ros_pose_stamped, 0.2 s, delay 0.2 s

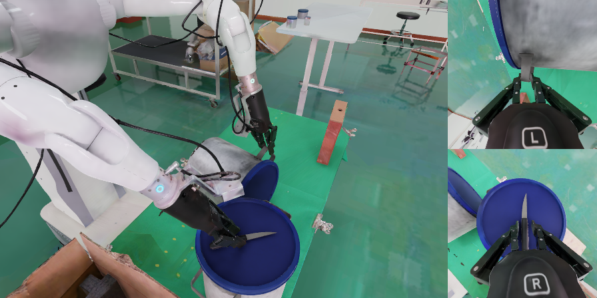R 649 -106 271, 44 40 -80, 75 -66 8, 34. L 555 271 234, 32 6 -94, -93 19 -31, 24. Camera 817 -427 841, -42 65 -64, 84 54 0
right_pose: {position: {x: 0.6490, y: -0.1059, z: 0.2713}, orientation: {x: -0.861, y: -0.401, z: -0.299, w: 0.095}}
right_gripper: {position: 0.0343}
left_pose: {position: {x: 0.5549, y: 0.2714, z: 0.2337}, orientation: {x: -0.630, y: 0.759, z: -0.080, w: 0.147}}
left_gripper: {position: 0.0245}

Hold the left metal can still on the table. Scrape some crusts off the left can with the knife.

right_pose: {position: {x: 0.6484, y: -0.1055, z: 0.2689}, orientation: {x: -0.863, y: -0.398, z: -0.297, w: 0.095}}
right_gripper: {position: 0.0000}
left_pose: {position: {x: 0.5548, y: 0.2704, z: 0.2337}, orientation: {x: -0.629, y: 0.760, z: -0.080, w: 0.146}}
left_gripper: {position: 0.0000}
